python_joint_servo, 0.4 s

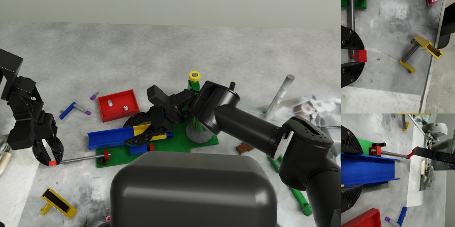R joints -61 -14 79 -66 -37 8 50, 445 178 61, -18 84 -51, 98 21 -1, 54. L joints -114 59 -140 -75 -9 -69 -53, 338 392 78, -29 -7 -95, -22 98 0, 22. Camera -20 18 833, 59 2 -81, 4 -100 0
right.servo_j([-1.069, -0.243, 1.381, -1.144, -0.642, 0.146, 0.872])
right.gripper.move(0.054)
left.servo_j([-1.993, 1.027, -2.447, -1.300, -0.158, -1.207, -0.930])
left.gripper.move(0.022)

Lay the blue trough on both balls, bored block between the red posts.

right.gripper.move(0.042)
left.servo_j([-1.998, 1.012, -2.453, -1.326, -0.135, -1.175, -0.945])
left.gripper.move(0.010)
